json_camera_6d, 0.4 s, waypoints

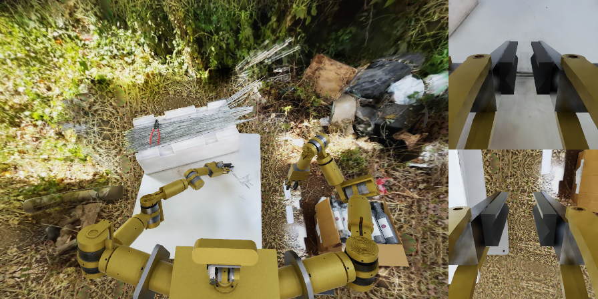R 364 207 1365, 1 55 84, 100 2 -3, 25. L 42 109 1629, 61 -6 79, 61 67 -42, 14. Camera 1462, -1 -54 -84
{"right": {"position": [0.364, 0.207, 1.365], "rotation": [0.028, -0.838, 0.545, 1.000, 0.016, -0.027], "gripper": 0.025}, "left": {"position": [0.042, 0.109, 1.629], "rotation": [0.504, -0.744, -0.438, 0.614, 0.666, -0.424], "gripper": 0.014}}

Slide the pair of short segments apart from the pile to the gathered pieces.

{"right": {"position": [0.364, 0.207, 1.365], "rotation": [0.029, -0.838, 0.545, 0.999, 0.017, -0.027], "gripper": 0.026}, "left": {"position": [0.043, 0.118, 1.638], "rotation": [0.503, -0.751, -0.429, 0.611, 0.659, -0.438], "gripper": 0.015}}
